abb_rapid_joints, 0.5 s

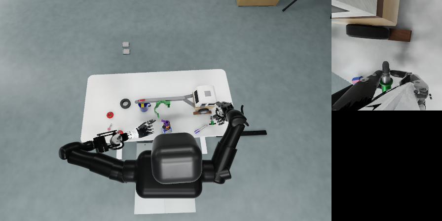R joints 104 -25 -73 75 44 2 -33, 370 -339 47, 6 53 -84, 16 -84 -52, 13, tips -17 123 197, -18 158 214, -29 117 165, -49 121 160, -70 124 156. L joints -58 68 11 -125 -46 -13 -4, 296 90 230, 56 -74 38, 22 -31 -92, 42, tips 19 98 206, 21 171 209, 30 114 158, 51 119 153, 72 125 149. Camera 2 26 1207, 35 -1 -94, 0 -100 1
T_ROB_R: MoveAbsJ [103.5,-24.8,-73.5,75.4,43.6,2.0,-32.6], vmax, fine, tool0;
T_ROB_R: g_MoveTo 13.5;
T_ROB_R: Set_thumb [-17.3,123.4,197.2];
T_ROB_R: Set_index [-17.9,157.8,213.8];
T_ROB_R: Set_middle [-28.7,117.2,164.8];
T_ROB_R: Set_ring [-49.4,121.1,159.9];
T_ROB_R: Set_little [-69.8,124.1,155.5];
T_ROB_L: MoveAbsJ [-58.2,68.1,11.4,-124.8,-45.8,-13.2,-3.7], vmax, fine, tool0;
T_ROB_L: g_MoveTo 41.9;
T_ROB_L: Set_thumb [19.2,98.3,206.4];
T_ROB_L: Set_index [20.6,170.6,208.9];
T_ROB_L: Set_middle [30.2,114.3,157.6];
T_ROB_L: Set_ring [51.0,119.3,153.0];
T_ROB_L: Set_little [71.7,124.6,148.8];

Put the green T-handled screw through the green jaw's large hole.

T_ROB_R: MoveAbsJ [108.6,-25.9,-72.6,83.4,49.0,5.5,-26.1], vmax, fine, tool0;
T_ROB_R: g_MoveTo 0.0;
T_ROB_R: Set_index [-17.9,158.0,213.9];
T_ROB_L: MoveAbsJ [-60.9,72.6,9.3,-125.7,-60.7,-18.5,8.6], vmax, fine, tool0;
T_ROB_L: g_MoveTo 40.1;
T_ROB_L: Set_thumb [19.2,98.2,206.4];
T_ROB_L: Set_index [20.6,170.7,208.9];
T_ROB_L: Set_middle [30.1,114.3,157.4];
